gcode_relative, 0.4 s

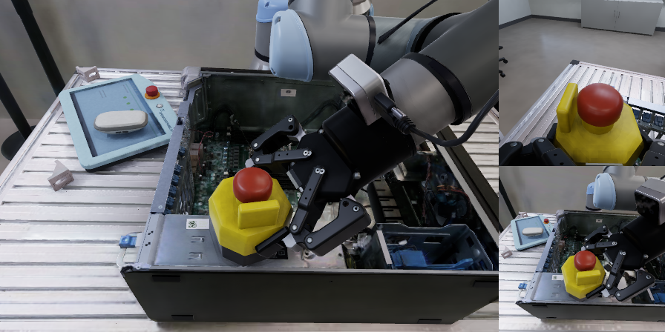R 95 591 208, 78 27 -57, 33 -95 0, 79. Camera 111 772 480, -5 -69 -73, -100 3 5

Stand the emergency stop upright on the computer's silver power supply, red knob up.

G91 G1 X0.3 Y-0.1 Z0.1 A0.0 B0.0 C0.0 S38.7
